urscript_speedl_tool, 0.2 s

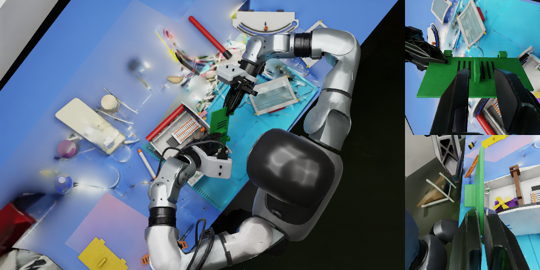R 62 1027 245, -45 32 -83, -66 51 55, 3. L 37 1019 171, 57 65 51, -10 67 -74, 22. Camera 1206, 0 98 18, 100 0 0

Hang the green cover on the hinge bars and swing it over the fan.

speedl(in_tool([0.000, 0.000, 0.000, 0.00, 0.00, 0.00]), a=5) # right
rq_move(255) # right
speedl(in_tool([-0.012, -0.009, 0.049, 0.00, 0.00, 0.00]), a=5) # left
rq_move(187) # left
